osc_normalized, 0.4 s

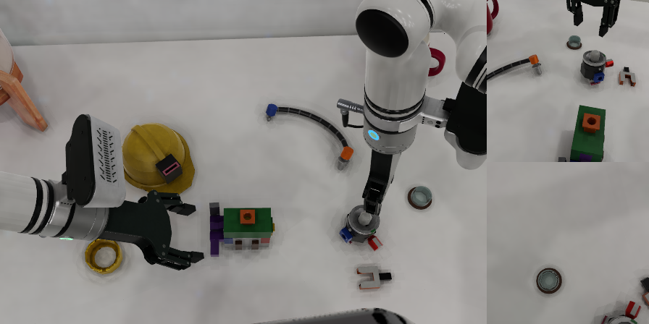R 344 -193 118, -10 -14 -98, -84 54 1, 44. L 321 66 107, 1 -69 -72, -100 -7 6, 61. Camera 98 21 775, 43 -5 -90, -12 -99 0

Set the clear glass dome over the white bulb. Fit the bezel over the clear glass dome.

[0.137, -0.218, -0.178, 0.143, -0.097, 0.189, -0.45, 0.018, 0.318, -0.120, 0.243, -0.001, -0.009, -0.99]
